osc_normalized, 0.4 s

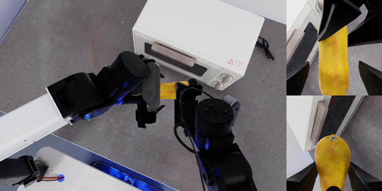R 388 -27 239, 59 52 -61, -55 -29 -78, 45. L 371 17 239, 44 -53 -73, -89 -40 -24, 74. Camera 231 1 759, 21 10 -97, 40 -92 -1

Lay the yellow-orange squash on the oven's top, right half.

[0.085, -0.042, 0.014, 0.000, 0.001, -0.053, 0.41, -0.161, 0.262, 0.134, -0.001, 0.014, -0.018, -0.81]
